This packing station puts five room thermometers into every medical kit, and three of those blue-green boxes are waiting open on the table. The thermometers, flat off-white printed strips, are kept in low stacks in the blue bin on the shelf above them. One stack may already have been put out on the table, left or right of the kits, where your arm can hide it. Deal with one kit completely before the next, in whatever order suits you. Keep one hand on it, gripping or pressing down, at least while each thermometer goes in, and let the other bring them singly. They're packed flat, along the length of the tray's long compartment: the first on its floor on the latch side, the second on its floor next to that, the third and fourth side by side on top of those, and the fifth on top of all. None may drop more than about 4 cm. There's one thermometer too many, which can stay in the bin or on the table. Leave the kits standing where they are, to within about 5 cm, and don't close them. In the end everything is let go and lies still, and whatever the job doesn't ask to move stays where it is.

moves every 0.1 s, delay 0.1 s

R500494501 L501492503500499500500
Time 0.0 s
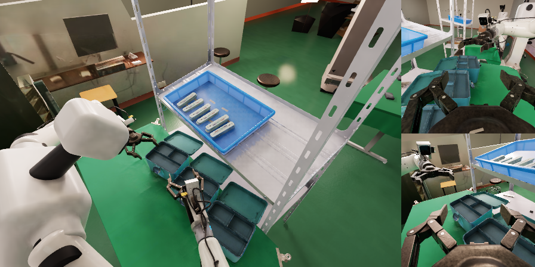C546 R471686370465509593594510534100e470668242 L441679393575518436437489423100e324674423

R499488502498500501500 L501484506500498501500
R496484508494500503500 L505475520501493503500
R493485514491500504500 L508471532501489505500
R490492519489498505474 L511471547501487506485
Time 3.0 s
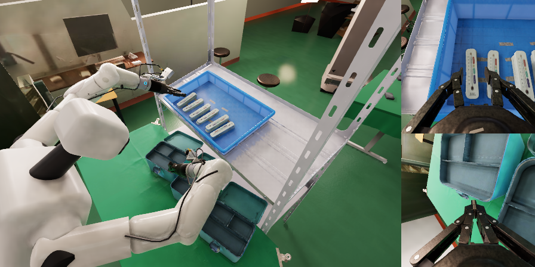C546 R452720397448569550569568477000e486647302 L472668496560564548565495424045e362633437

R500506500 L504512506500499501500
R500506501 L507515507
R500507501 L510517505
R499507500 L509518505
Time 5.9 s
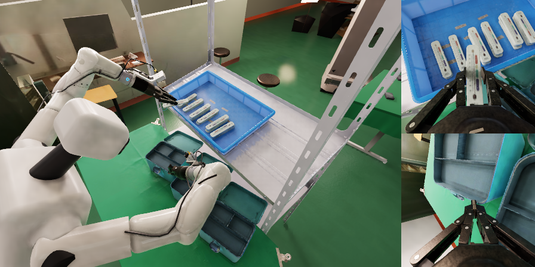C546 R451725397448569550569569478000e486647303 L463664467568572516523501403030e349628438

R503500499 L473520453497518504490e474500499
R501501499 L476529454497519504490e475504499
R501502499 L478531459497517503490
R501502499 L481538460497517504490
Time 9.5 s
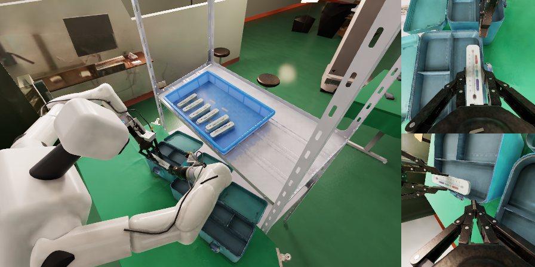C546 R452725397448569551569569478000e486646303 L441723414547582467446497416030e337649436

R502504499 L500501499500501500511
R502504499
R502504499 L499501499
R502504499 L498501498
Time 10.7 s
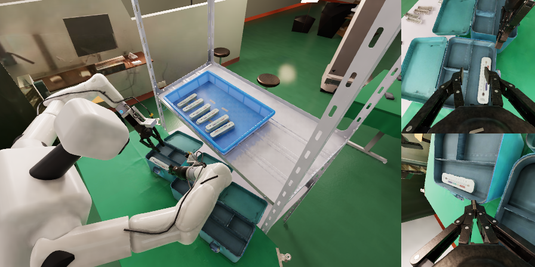C546 R452725397448569551569569478000e486646303 L445707427554580474463494407044e335642437

R502504499 L516451548500481496500
R501502499 L516453548501481496500
R500500500 L517454548502480497500
L517456547502480497500
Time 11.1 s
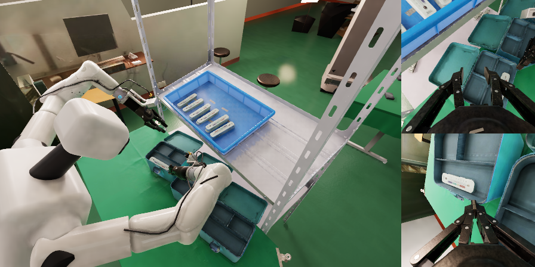C546 R452725397448569551569569477000e486646303 L451689446563577490493494400044e336635438

L519457546503481496500
L520461548503480496500
L522464548503480496500
L525471548504480496500
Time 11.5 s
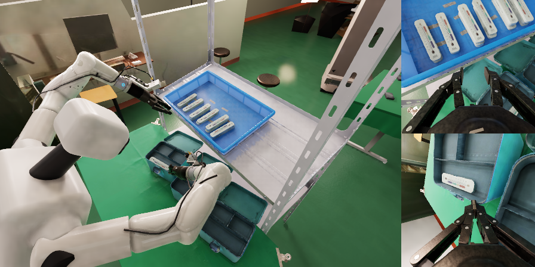C546 R452725397448569550569569477000e486646303 L458673467566574512524495403044e341628438

L527477549505479495500
L529489549505480494500
L530499548505481494500
Re501494501 L523515539504485496500
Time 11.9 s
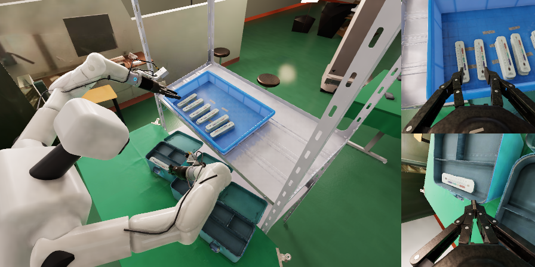C546 R452725397448569550569569477000e486646303 L466665486565568534551495414044e350624438

Re501494501 L520523529503488498500
L511523516501493499500
L507519503
L502509501
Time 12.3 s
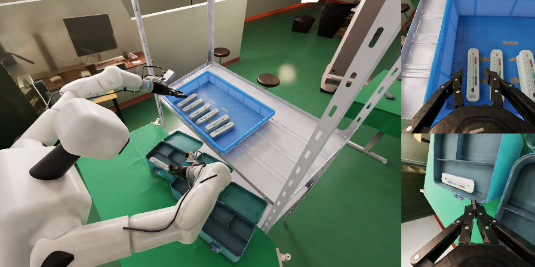C546 R452725397448569550569569477000e487644303 L474673498560564548566495425044e360630437

L499504501
hold
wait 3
L501502503
L503505504
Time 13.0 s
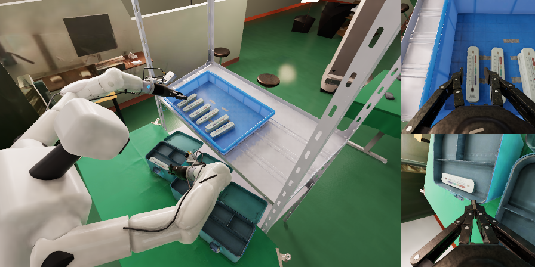C546 R452725397448569550569569477000e487644303 L474675499560564548566495425044e360631437

L505510505500502501500
L508512504501503501500
L507512504500502500500
L506513503500503500500
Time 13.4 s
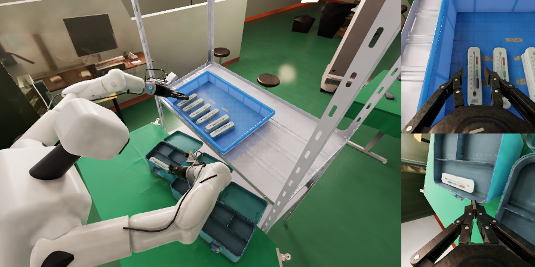C546 R452725397448569550569569477000e487644303 L476678501561564547564496423044e361633437

L504510503
L502507503
L501503501
L502502499
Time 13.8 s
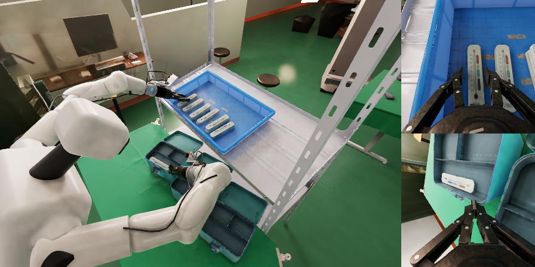C546 R452725397448569550569569477000e487644303 L477682502562564546562496422044e361635437

hold
hold
L501499500500500500477
L501499500500500500477
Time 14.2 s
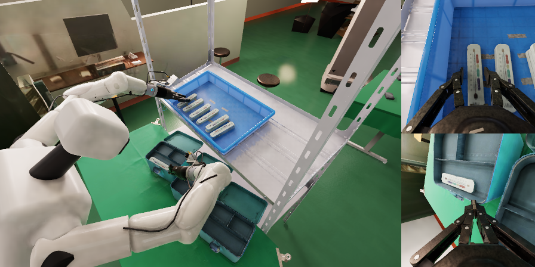C546 R452725397448569550569569477000e487644303 L478682502562564546562496422040e361635437

L501499500500500500485
L500499500500500500491
L500499500500500500491
L500500500500500500491
L499492499500501500490
L498483498500502501490
